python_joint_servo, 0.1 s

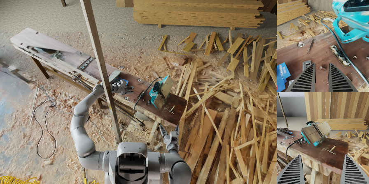R joints -128 4 7 -163 5 -18 5, 332 -262 152, 92 -2 -39, -2 -100 0, 119. L joints -21 34 92 -53 -60 12 -38, 720 42 47, 38 -66 -65, -87 -50 -1, 38. Camera -161 -19 1346, 55 0 -83, 2 -100 2
right.servo_j([-2.237, 0.068, 0.128, -2.843, 0.079, -0.306, 0.093])
right.gripper.move(0.119)
left.servo_j([-0.361, 0.588, 1.612, -0.922, -1.041, 0.212, -0.656])
left.gripper.move(0.038)

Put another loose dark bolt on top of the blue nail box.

left.servo_j([-0.341, 0.542, 1.613, -0.852, -1.034, 0.185, -0.669])
left.gripper.move(0.039)
